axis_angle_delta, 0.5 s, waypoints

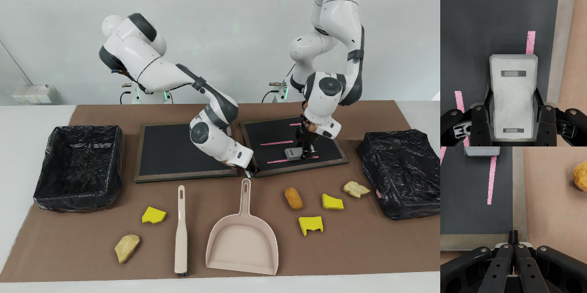R 568 100 31, -9 61 -79, 99 15 0, 0. L 490 290 38, 1 -1 -100, 99 15 1, 48. Camera 1092 -55 889, -60 1 -80, 2 100 0

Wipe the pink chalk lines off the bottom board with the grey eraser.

right position: 0.0 -0.1 -0.6; rotation: 0.30 0.94 0.19 0.3; gripper: 0.0
left position: 1.8 -7.7 -1.3; rotation: -0.97 0.03 0.24 0.9; gripper: 0.9
